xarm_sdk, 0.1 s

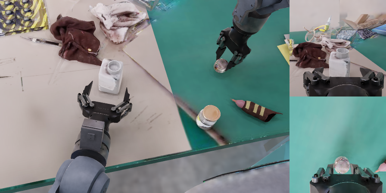R 490 -238 55, 0 0 -100, -94 -34 0, 39. L 461 101 74, 87 -35 -34, -37 -93 0, 89. Camera 38 199 852, 43 -21 -88, -23 -97 12
right.set_servo_cartesian([490.0, -238.0, 55.1, 180.0, 0.1, -69.9])
right.set_gripper_position(325)
left.set_servo_cartesian([460.9, 100.9, 73.7, 179.9, -70.1, -21.7])
left.set_gripper_position(735)

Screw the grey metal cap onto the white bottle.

right.set_servo_cartesian([490.2, -238.0, 55.2, 179.9, 0.1, -70.0])
right.set_gripper_position(0)
left.set_servo_cartesian([505.2, 87.7, 55.0, 180.1, -70.1, -23.4])
left.set_gripper_position(745)
